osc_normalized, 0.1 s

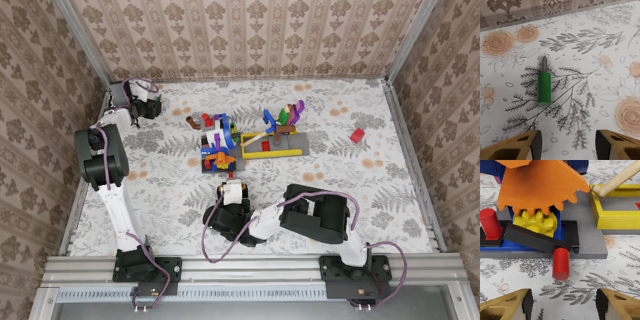R 249 53 47, 95 7 -30, 7 -100 0, 41. L 582 356 65, 73 -22 -65, -26 -96 3, 35. Camera -158 1 948, 49 3 -87, 0 -100 -3

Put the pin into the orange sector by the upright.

[0.000, 0.000, 0.000, 0.000, 0.000, 0.000, 0.10, 0.005, 0.008, -0.013, 0.000, 0.000, 0.000, 0.27]
